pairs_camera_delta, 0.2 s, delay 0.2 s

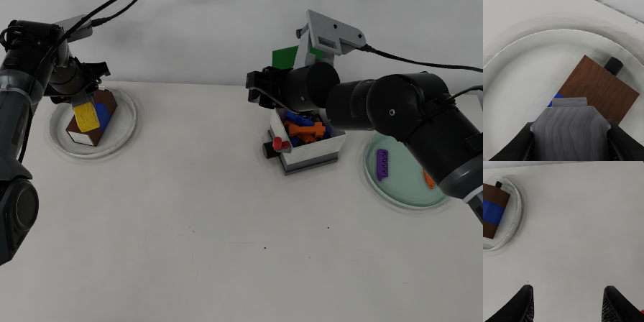R 39 -96 578, -50 -3 86, 86 11 50, 42. L -322 -133 762, -13 16 98, 91 -36 18, 39. Camera 688, 0 -51 -86

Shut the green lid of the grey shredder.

R: position x=+65 y=-79 z=+0 rotation rx=+22.0 ry=+15.7 rz=-9.0 grip=+1 | L: position x=-7 y=-26 z=-15 rotation rx=+5.4 ry=-2.3 rz=+2.2 grip=-39
